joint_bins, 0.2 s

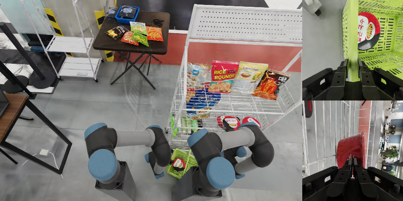R joints -248 23 67 -214 -29 218, 529 -624 459, 91 7 -40, 40 4 91, 2. L joints -244 40 53 -198 -106 -43, 256 -134 188, -15 -35 -93, -36 -85 38, 17. Camera -165 48 1849, 56 2 -83, 6 -100 2

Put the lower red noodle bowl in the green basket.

128 128 128 127 129 129 5 128 128 128 128 128 128 1
